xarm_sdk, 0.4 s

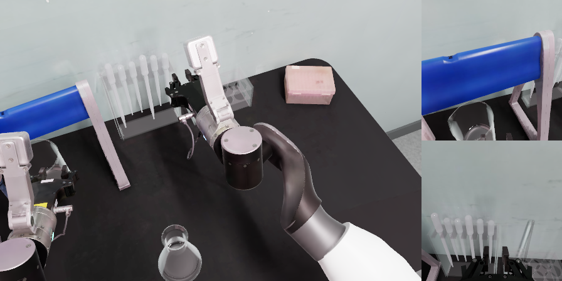R 704 -46 229, 96 10 -26, 10 -99 1, 20. L 622 233 149, 88 -12 -47, -16 -99 -4, 33. Camera 183 73 796, 53 -18 -83, -32 -95 0
right.set_servo_cartesian([703.8, -46.3, 228.9, 178.0, -75.2, 7.7])
right.set_gripper_position(240)
left.set_servo_cartesian([622.4, 232.8, 149.3, -175.5, -62.1, -13.0])
left.set_gripper_position(392)

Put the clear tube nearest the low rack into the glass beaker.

right.set_servo_cartesian([719.6, -41.1, 226.0, 178.9, -75.1, 6.9])
right.set_gripper_position(223)
left.set_servo_cartesian([625.6, 232.1, 153.8, -178.1, -60.3, -10.0])
left.set_gripper_position(381)
